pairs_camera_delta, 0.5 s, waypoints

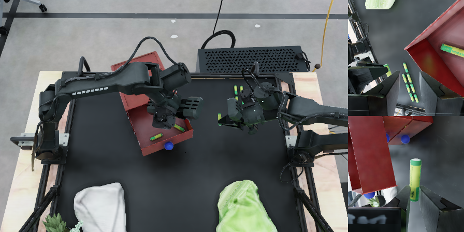R 162 22 930, -83 22 51, 56 35 75, 9. L 39 3 869, 54 47 70, -76 -7 64, 21. Camera 1037, -1 -42 -91

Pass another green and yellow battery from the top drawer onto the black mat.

R: position x=+77 y=+4 z=+93 rotation rx=-0.8 ry=+30.1 rz=-14.3 grip=-9 | L: position x=-54 y=+26 z=+20 rotation rx=+12.9 ry=-2.7 rz=+27.7 grip=+1
